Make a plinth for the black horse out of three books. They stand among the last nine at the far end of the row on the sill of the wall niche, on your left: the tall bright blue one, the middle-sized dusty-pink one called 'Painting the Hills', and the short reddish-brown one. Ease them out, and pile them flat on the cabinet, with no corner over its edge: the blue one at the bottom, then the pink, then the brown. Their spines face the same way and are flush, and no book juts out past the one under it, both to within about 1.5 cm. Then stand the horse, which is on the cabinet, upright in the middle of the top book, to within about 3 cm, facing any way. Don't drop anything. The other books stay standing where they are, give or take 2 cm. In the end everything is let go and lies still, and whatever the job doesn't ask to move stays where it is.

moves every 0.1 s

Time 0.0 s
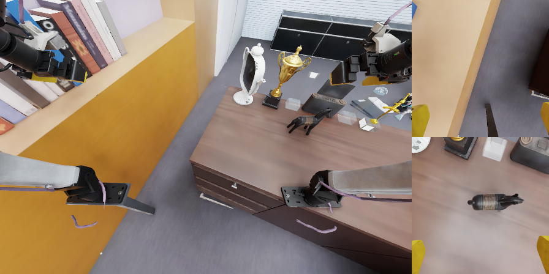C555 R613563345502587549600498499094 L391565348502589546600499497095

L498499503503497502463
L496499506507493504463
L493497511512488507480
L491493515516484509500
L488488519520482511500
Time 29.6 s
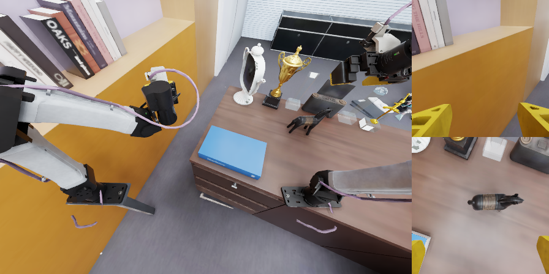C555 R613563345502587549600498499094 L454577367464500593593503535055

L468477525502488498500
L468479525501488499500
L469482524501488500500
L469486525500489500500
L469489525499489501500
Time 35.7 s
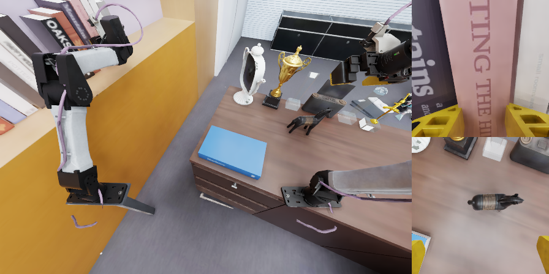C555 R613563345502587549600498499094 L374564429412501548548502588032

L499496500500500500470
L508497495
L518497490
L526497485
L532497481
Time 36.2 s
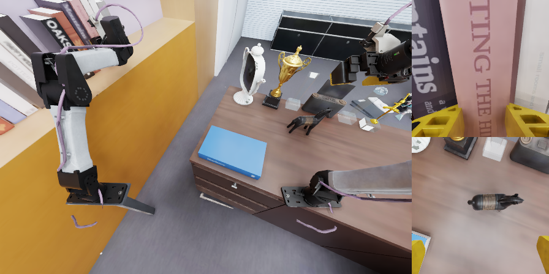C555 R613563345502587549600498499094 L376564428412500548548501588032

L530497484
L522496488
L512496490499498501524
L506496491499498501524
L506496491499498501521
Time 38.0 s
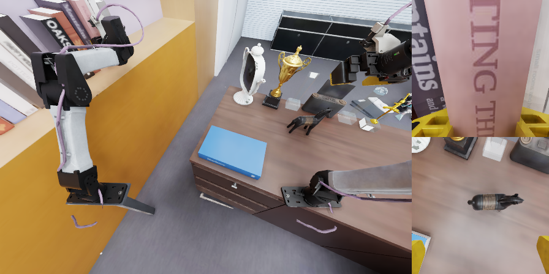C555 R613563345502587549600498499094 L376564428412501547547502588032

L503496499501500501470
L503496499501500500470
L512496494
L522496489
L532496483
L542496477
L551496474
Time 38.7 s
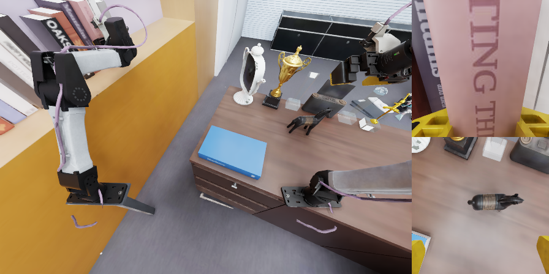C555 R613563345502587549600498499094 L381564424412500547547501588032

L552496473
L548496473
L543495472
L530495477
L527495478
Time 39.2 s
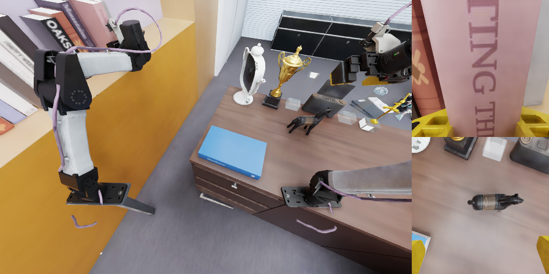C555 R613563345502587549600498499094 L398564418413500549549501587032

L524494479
L525494478
L523494480
L520492482
L516490484499500501490
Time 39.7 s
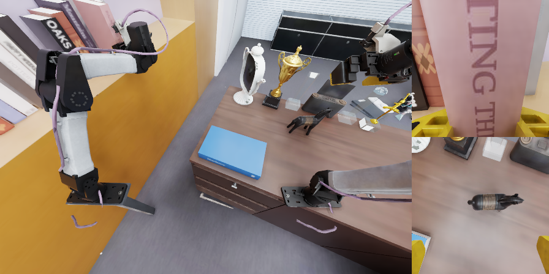C555 R613563345502587549600498499094 L405564414412500548548501588032

L513488485
L513486485499501501490
L512486485
L510482486500502500490
L508479486500503500490
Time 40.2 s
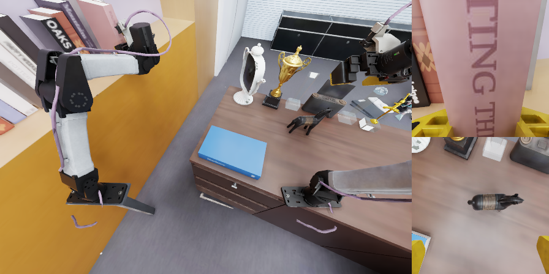C555 R613563345502587549600498499094 L408564413413500550550503587032

L505479487
L504479488
L503479489503501499490
L503479489504501499490
L502479489504501499490
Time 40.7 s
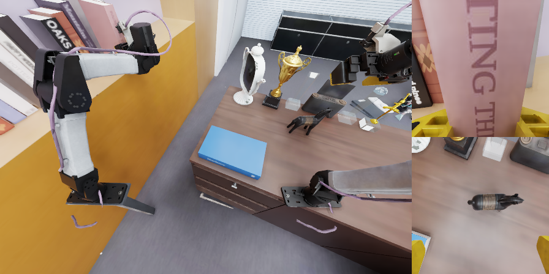C555 R613563345502587549600498499094 L408564413414500551551506586032

L502479489504501499490
L503479489504501499490
L503479489504501498490
L502479489504500498490
L502479489504500499490
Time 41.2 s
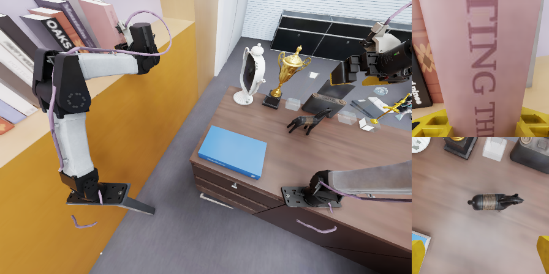C555 R613563345502587549600498499094 L408564412414500551551506586032

L503479489504500499490
L503479489504500499490
L503479489505500498490
L500500500500500500490
hold
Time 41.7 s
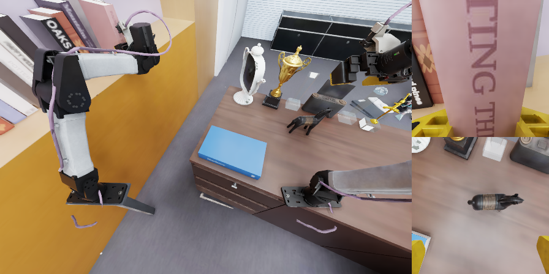C555 R613563345502587549600498499094 L408564412414500551551507586032

hold
L503498499
L503498499
L503498499
L502498499
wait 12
L501495499502500499490
L501491499503500499490
L502488499504500499490
L502484498505500498490
L502485498505500498490
L502486498505500498490
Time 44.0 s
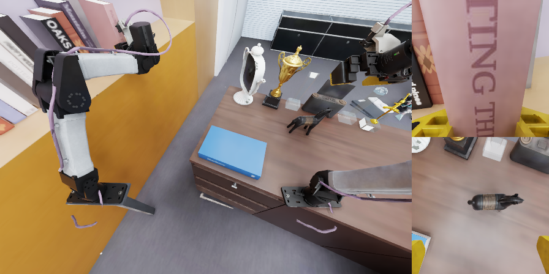C555 R613563345502587549600498499094 L408564412414500551551505586032

L501487498504500499490
L501488498504500499490
L501488498504500499490
L501489498503500499490
L501490498
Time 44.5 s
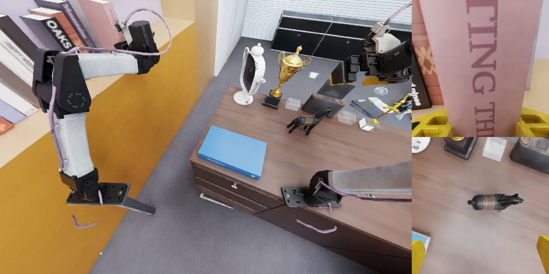C555 R613563345502587549600498499094 L409563412414500551551504586032

L501491498
L501491498
L501491498
L500491498
L501491498
L500491498
L500491498
L500491498
L500491498
L507483494503503498490
L515476490504506498490
L526476482506510496490
L533477476509514494490
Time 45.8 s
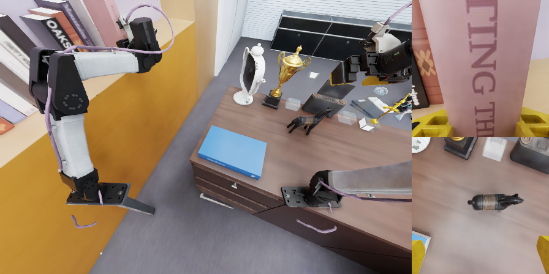C555 R613563345502587549600498499094 L415559410418500557557501582032

L527485477508512494490
L526497478509512493490
L527507479509511492490
L528513478509511491490
L531509476511512489490
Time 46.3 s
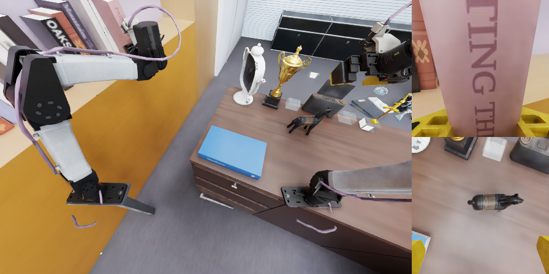C555 R613563345502587549600498499094 L427559400428500569569490572032

L533505474513513487490
L529503474513512487490
L528503474513512486490
L528505473513512486490
L528506474512512486490
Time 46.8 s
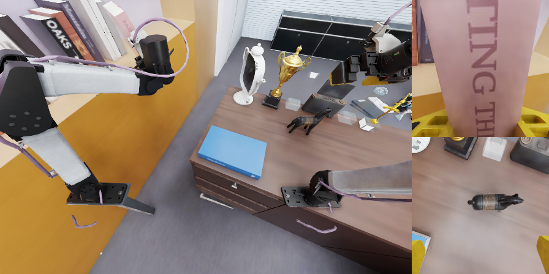C555 R613563345502587549600498499094 L441563390441501581578473557032

L529506473511512485490
L529506473511512485490
L528506472510511485490
L528508472509511485490
L528508472508511484490
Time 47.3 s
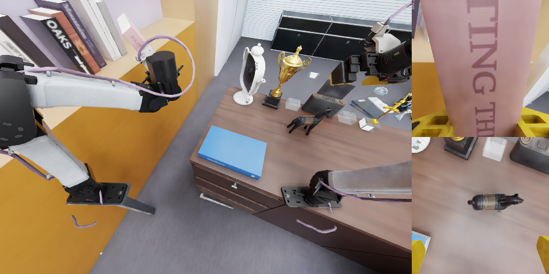C555 R613563345502587549600498499094 L455567378456500590581456540032

L528509472508511484490
L527510471508511484490
L527511471507511484490
L526511471506511484490
L526510471506511483490
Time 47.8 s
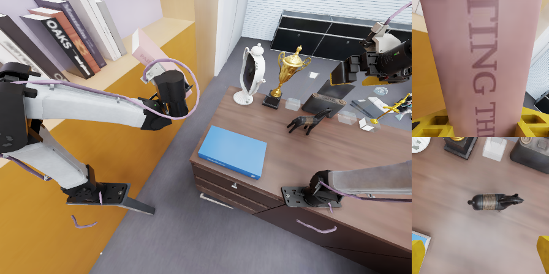C555 R613563345502587549600498499094 L468572366472500596577441523032

L526510471505511483490
L526512471505511483490
L526513471504510484490
L526516471503510484490
L526519472502510485490
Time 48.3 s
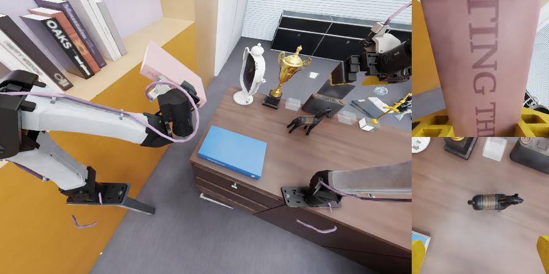C555 R613563345502587549600498499094 L480574353487499599566425508032

L526524473501510486490
L527528473500510487490
L527529473500510488490
L528529472500510488490
L527528471499510487490
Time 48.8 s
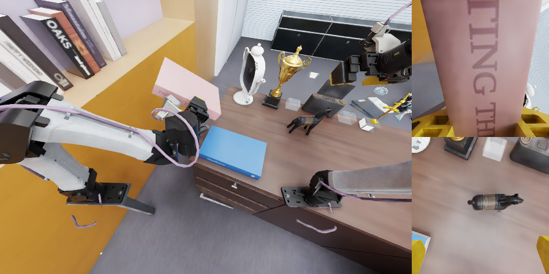C555 R613563345502587549600498499094 L492580341502499600552415498032

L527528472499509487490
L526527471499509487490
L526528471498509487490
L526526472498509487490
L526524472498508486490
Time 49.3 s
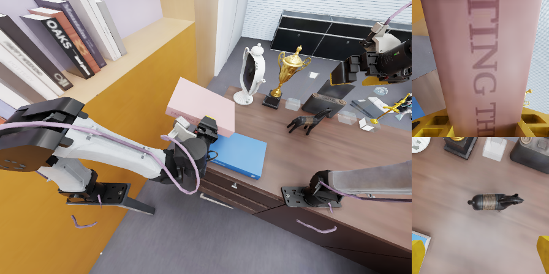C555 R613563345502587549600498499094 L503589328516500599538408494032

L527523472498508485490
L528523471497508485490
L527522471497508485490
L526522471496507485490
L526523471496507486490
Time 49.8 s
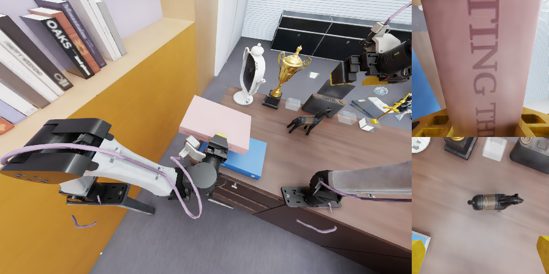C555 R613563345502587549600498499094 L514596315528500596521402494032

L525526471496506486490
L525527471496505487490
L522527474496504488490
L517532479496503490490
L512535484497502491490
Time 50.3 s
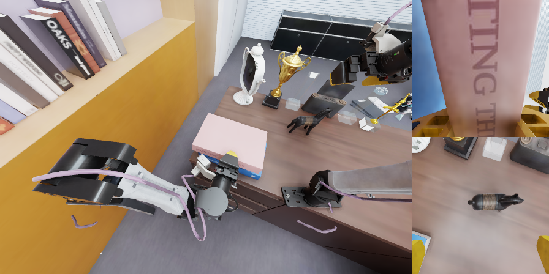C555 R613563345502587549600498499094 L524604303537499593505400497032

L506531492498501494490
L501531497498500497490
L499528501
L499527501
L498525501
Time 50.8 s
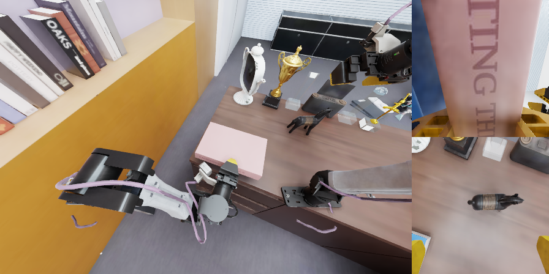C555 R613563345502587549600498499094 L526613301538500593501400499032

L498524502
L498520502
L498520502
L497520502
L497520502
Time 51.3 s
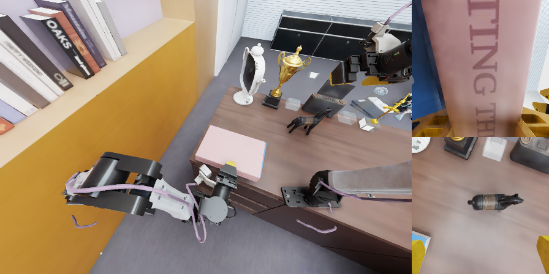C555 R613563345502587549600498499094 L526618301538500593501400499032

L497519502
L498519502
L498516502
L497514502
L497512502
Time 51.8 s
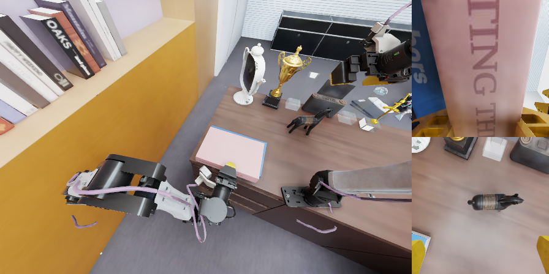C555 R613563345502587549600498499094 L526620301538500593500400499032

L497511502
L497511502
L497511502
L497511502
L497512502
L497511502
L497510502
L497508502
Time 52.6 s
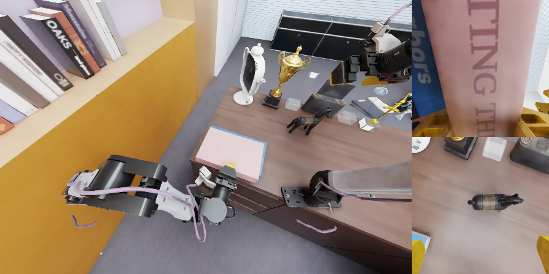C555 R613563345502587549600498499094 L526621301538500593501400499032

L497508502
L497508502
L497508502
L498507501
L498505501
L498503501
L498501501
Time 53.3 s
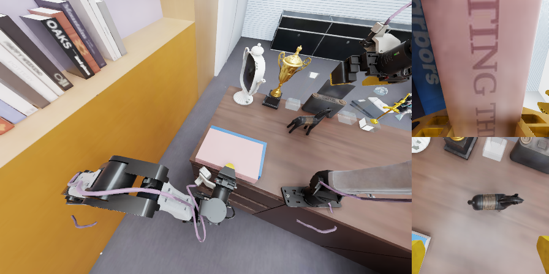C555 R613563345502587549600498499094 L526623301538500593501400499032

L498501500
L498501500
L498501501
L498502501
L498502501
L498501501
L498501501
L498501500
L498501500
L500502500
L502503500501501500490
L502508500
L502511499
L502508499500500501540
L501505500500500502540
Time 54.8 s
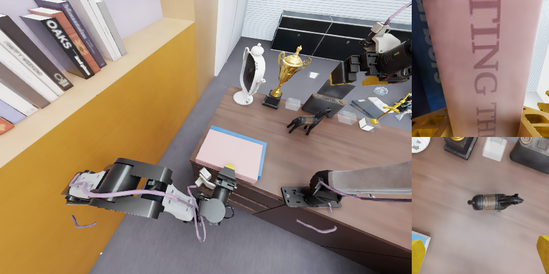C555 R613563345502587549600498499094 L526624300538499593498400499053

L500505500500500502537
L499509501501501505507
L499509502501500505500
L499510502501501506500
L499510502501501506500
L499510502501501506500
L493508492501500506500
L486505483501499506500
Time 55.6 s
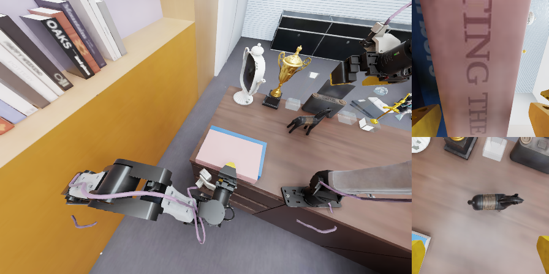C555 R613563345502587549600498499094 L526623299538499593496400500074

L480505475501498506500
L476501469501497505500
L482497479509497524500
L488495492517496545500
L493494501523496562521
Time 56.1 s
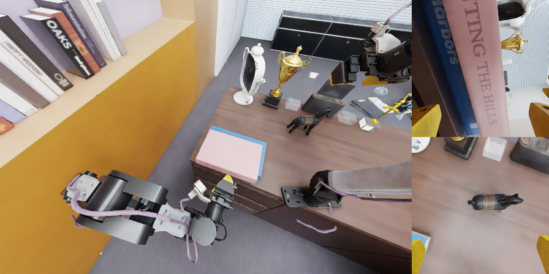C555 R613563345502587549600498499094 L521625289538499592520402491079

L494496505526496571521
L496496505528497576511
L497495504529498579500
L497495504529498580500
L497495504529498580500
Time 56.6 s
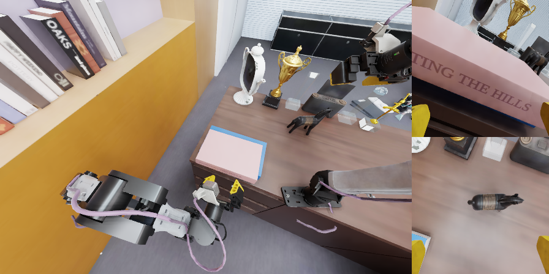C555 R613563345502587549600498499094 L520625289537499593584458466094

L498495505521498559500
L498495506514498538500
L500494509508499521500
L501494512504499512500
L503495518502499507500
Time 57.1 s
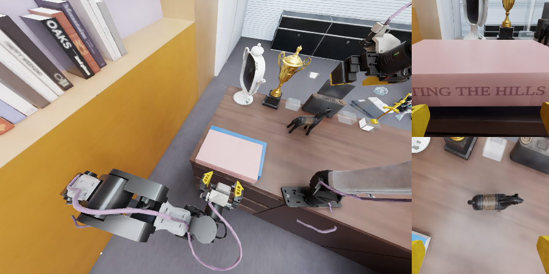C555 R613563345502587549600498499094 L520625291536499593593498464094

L506495522501499505500
L509493524501500503500
L511492522
L511491518
L510492515
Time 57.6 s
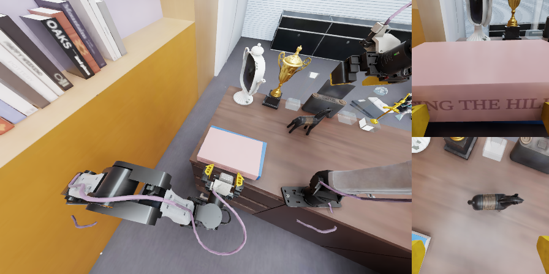C555 R613563345502587549600498499094 L521625299534499594594501466094

L509494513500503501500
L509494512
L508494511
L507493509
L507493509
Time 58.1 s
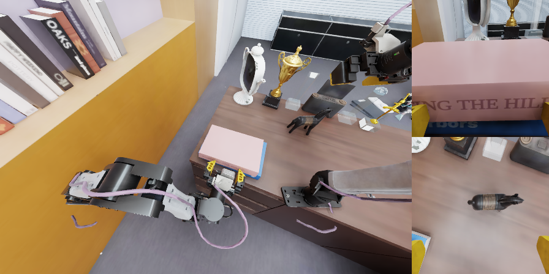C555 R613563345502587549600498499094 L523625302535499594594501465094

L507493510
L506493509
L505494507
L504494505
L504494504
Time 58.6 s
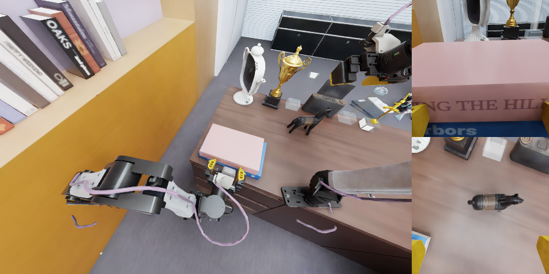C555 R613563345502587549600498499094 L524625304535499594594501465094

L504494504
L504494504
L504494504
L504494504
L503494503
L502494502
L501493500
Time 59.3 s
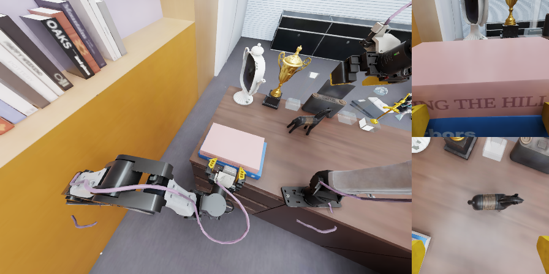C555 R613563345502587549600498499094 L524626305536500593593503464094

L501493500
L501493500
L501493500
L497485491
L493478483500499499500
L482465480500498499500
L472459480500496500500
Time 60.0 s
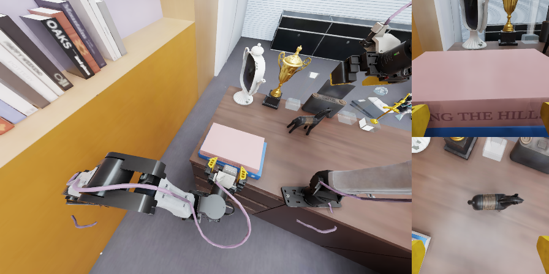C555 R613563345502587549600498499094 L523618302537499593593501463094

L461455491500493501500
L455453503500490502500
L451459517501489503468
L450466526501489504468
L454478531501490505482
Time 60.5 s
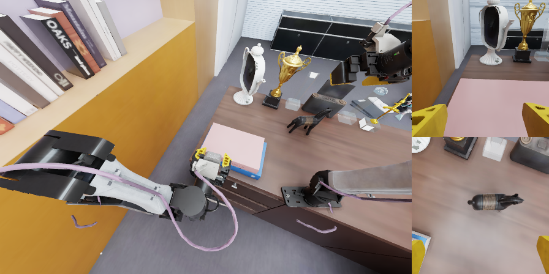C555 R613563345502587549600498499094 L508598306529498596596498471063

L458484532501491505500
L464487528500493505500
L465488526500494505500
L466488525500494504500
L468489525500495504500
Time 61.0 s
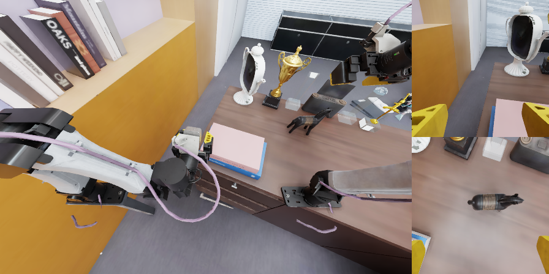C555 R613563345502587549600498499094 L494589319519499598598498481063

L469491525500495504500
L468491525500495504500
L468491524500495504500
L468491524500494504500
L468492524500493504500
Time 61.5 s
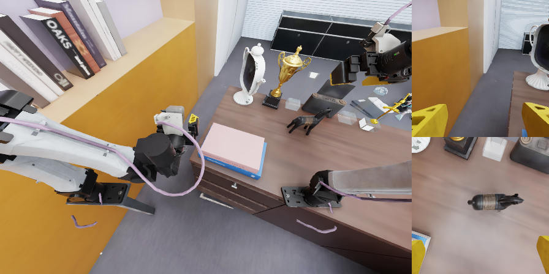C555 R613563345502587549600498499094 L481582330509498600600497491063

L468493524499493504500
L468495524499492505500
L467495524499491505500
L467497524499490505500
L467498523498490505500
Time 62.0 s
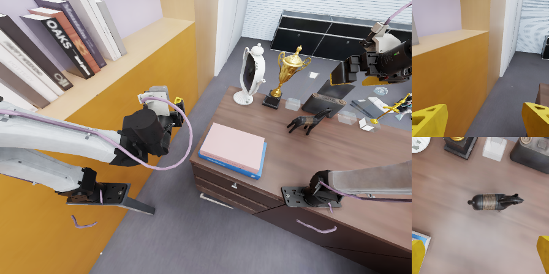C555 R613563345502587549600498499094 L467575342495498600600497505063

L466497523498489505500
L466496523498489505500
L466496523498488504500
L467495523499487503500
L468493523499487502500
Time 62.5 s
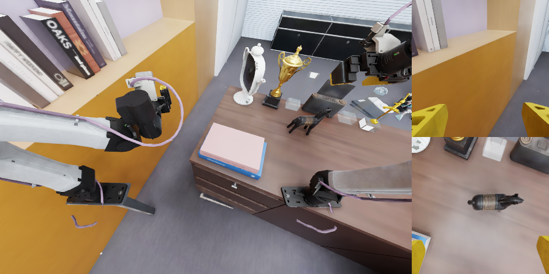C555 R613563345502587549600498499094 L452573353477499597597500523063

L468491523499487501500
L467491523499486501500
L467491522500486501500
L466492522500486501500
L466494522499486501500
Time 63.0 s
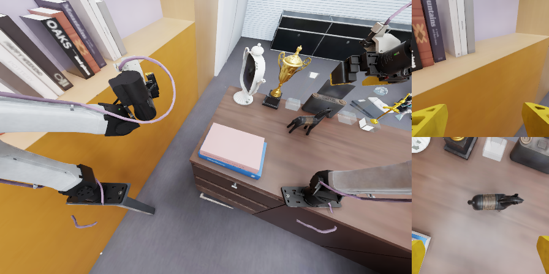C555 R613563345502587549600498499094 L437568363458499591591499542063

L467495523499486502500
L468498524498486502500
L468502524497486503500
L468502524497487503500
L467502523497487502500
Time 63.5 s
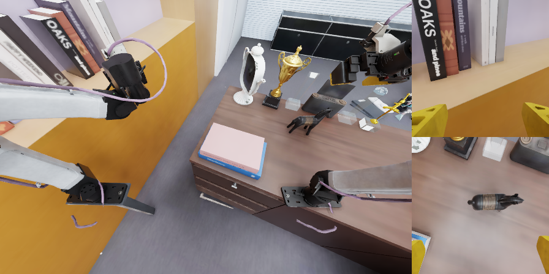C555 R613563345502587549600498499094 L422565372440499580580498560063

L467502524497487502500
L468503524497488502500
L467505524497488502500
L467505524497488501500
L467505524497489501500
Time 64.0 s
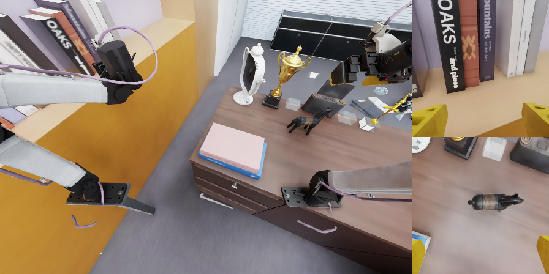C555 R613563345502587549600498499094 L406563382426499567567499574063

L467504524498489501500
L467506524498490501500
L467507524497490501500
L467507526497491501500
L468507526497491501500
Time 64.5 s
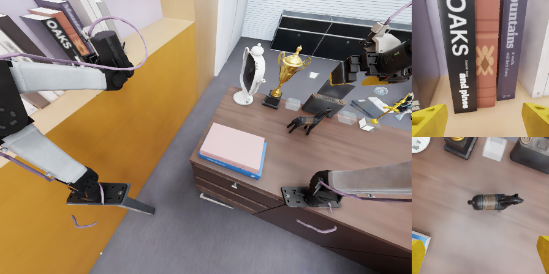C555 R613563345502587549600498499094 L390562391416499554554499584063

L472508525497493501500
L482510519497495501500
L486510516497497501500
L488509515497498501500
L487508515497499501500
